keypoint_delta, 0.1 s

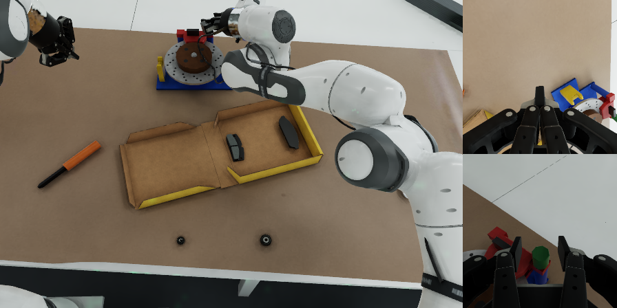R -39 690 852, -52 50 69, 80 1 60, 45. L -380 634 633, 13 93 34, 34 -36 87, 0. Camera 837, 3 87 49, 100 -4 0

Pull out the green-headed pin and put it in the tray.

R499522500497500499504500504 L500500500500500500500500500
